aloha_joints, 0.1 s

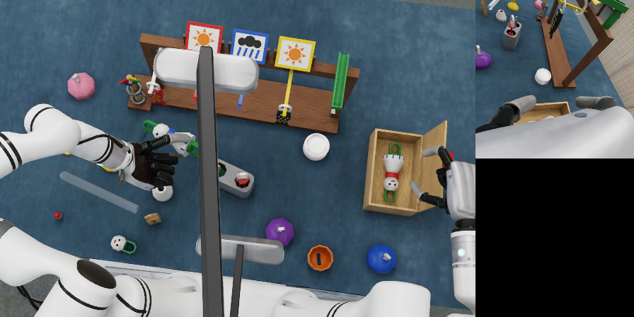R joints -4 -61 10 -111 -92 77 2, 310 -326 237, 44 70 -57, 89 -24 39, 52, tips -3 86 134, -15 130 153, -14 79 81, -30 80 71, -46 83 61. L joints -33 -54 -54 -107 -119 52 51, 315 138 225, 61 -78 -14, -20 2 -98, 45, tips 1 85 130, 20 127 149, 18 80 81, 34 81 71, 54 79 71. Camera -4 -1 1354, 26 3 -97, 11 -99 0
[-0.567, -0.949, -0.939, -1.867, -2.077, 0.910, 0.886, 0.48, 0.001, 0.085, 0.130, 0.020, 0.127, 0.149, 0.018, 0.080, 0.081, 0.034, 0.081, 0.071, 0.054, 0.079, 0.071, -0.076, -1.057, 0.182, -1.935, -1.598, 1.352, 0.036, 0.53, -0.003, 0.086, 0.134, -0.015, 0.130, 0.153, -0.014, 0.079, 0.081, -0.030, 0.080, 0.071, -0.046, 0.083, 0.061]

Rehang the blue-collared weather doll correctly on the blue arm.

[-0.473, -1.049, -0.968, -1.805, -2.163, 0.897, 0.969, 0.00, 0.001, 0.085, 0.130, 0.020, 0.126, 0.149, 0.018, 0.080, 0.081, 0.034, 0.081, 0.071, 0.054, 0.079, 0.071, -0.076, -1.057, 0.182, -1.935, -1.598, 1.352, 0.036, 0.59, -0.003, 0.087, 0.133, -0.015, 0.130, 0.153, -0.014, 0.079, 0.081, -0.030, 0.080, 0.071, -0.046, 0.083, 0.061]
